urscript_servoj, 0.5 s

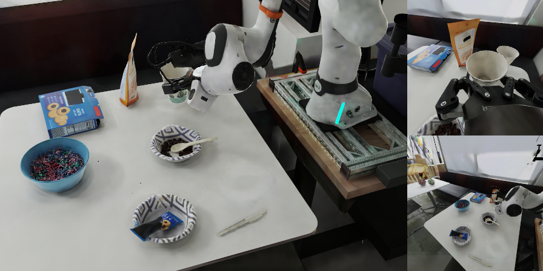R joints -6 11 5 -148 -98 124 -25, 455 -171 118, 30 -81 -50, -94 -34 -1, 81. Camera 737 934 852, -25 -73 -64, -95 32 1
servoj([-0.1027, 0.1858, 0.0949, -2.5848, -1.7070, 2.1695, -0.4304])
rq_move(21)

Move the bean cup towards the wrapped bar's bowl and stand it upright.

servoj([-0.1053, 0.1734, 0.0949, -2.5940, -1.6997, 2.1717, -0.4414])
rq_move(23)
